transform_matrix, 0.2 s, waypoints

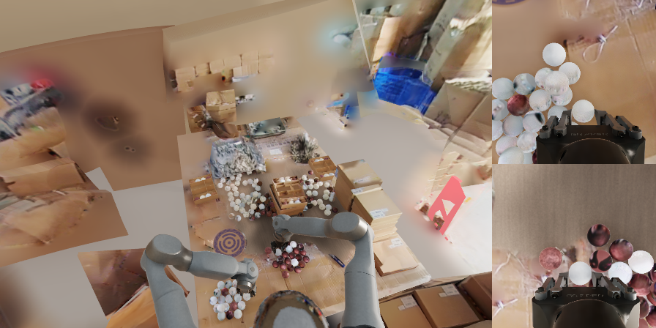R 512 -126 26, 0 0 -100, 18 -98 0, 37. L 303 67 35, 1 0 -100, -20 -98 -1, 38. Camera -51 68 1310, 70 -4 -71, -8 -100 -2
right matrix: 0.983 0.183 -0.001 0.512 0.183 -0.983 0.002 -0.126 0.000 -0.002 -1.000 0.026; gripper: 0.037
left matrix: 0.980 -0.198 0.006 0.303 -0.198 -0.980 0.005 0.067 0.005 -0.006 -1.000 0.035; gripper: 0.038

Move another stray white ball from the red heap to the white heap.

right matrix: 0.983 0.183 -0.002 0.511 0.183 -0.983 0.002 -0.126 -0.001 -0.002 -1.000 0.026; gripper: 0.025
left matrix: 0.980 -0.200 0.006 0.303 -0.200 -0.980 0.005 0.067 0.005 -0.006 -1.000 0.035; gripper: 0.051
